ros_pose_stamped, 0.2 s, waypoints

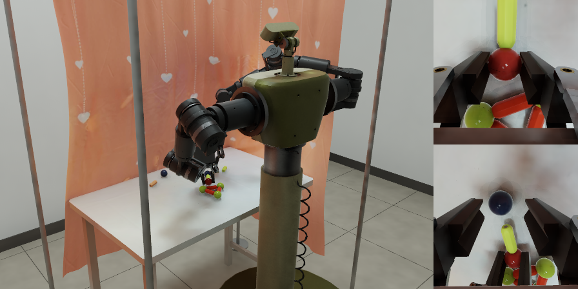R 492 -57 66, 5 17 -98, -75 -64 -15, 42. L 414 21 32, 9 -23 -97, -57 -81 14, 31. Camera -988 1149 863, 72 -60 -34, -64 -77 0
right_pose: {position: {x: 0.4922, y: -0.0566, z: 0.0655}, orientation: {x: -0.906, y: 0.414, z: 0.012, w: 0.089}}
right_gripper: {position: 0.0416}
left_pose: {position: {x: 0.4142, y: 0.0208, z: 0.0321}, orientation: {x: 0.947, y: -0.295, z: 0.077, w: 0.097}}
left_gripper: {position: 0.0307}

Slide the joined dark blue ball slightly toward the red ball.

right_pose: {position: {x: 0.5003, y: -0.0497, z: 0.0397}, orientation: {x: -0.906, y: 0.413, z: 0.012, w: 0.090}}
right_gripper: {position: 0.0435}
left_pose: {position: {x: 0.4135, y: 0.0211, z: 0.0320}, orientation: {x: 0.947, y: -0.296, z: 0.081, w: 0.093}}
left_gripper: {position: 0.0253}
